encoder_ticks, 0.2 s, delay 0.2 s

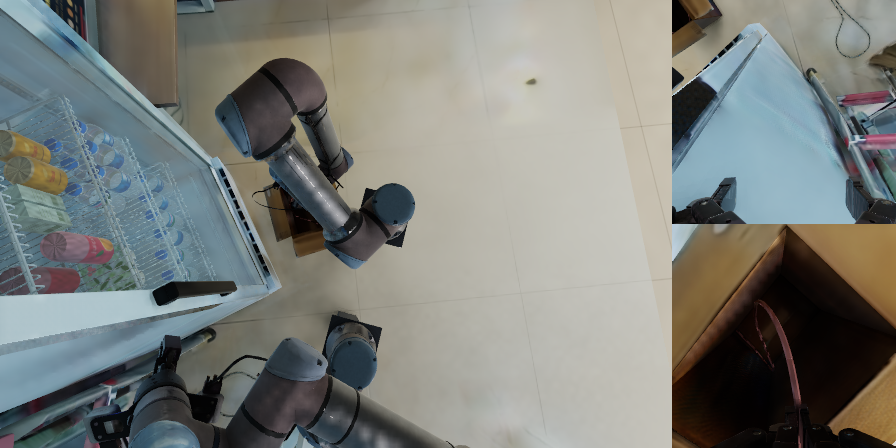R joints 59 -39 145 -184 -95 169, 278 -251 427, -24 4 -97, -31 -95 4, 5. L joints 73 -126 111 -103 -82 -16, 377 272 1076, 49 -1 -87, -2 100 -2, 88. Camera 97 23 1778, 4 -15 -99, -97 -26 0
2720,1609,3698,-44,964,3967,5,2879,617,3313,875,1111,1870,88

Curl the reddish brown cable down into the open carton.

2713,1668,3683,-89,1014,4242,0,2879,617,3313,875,1111,1870,88
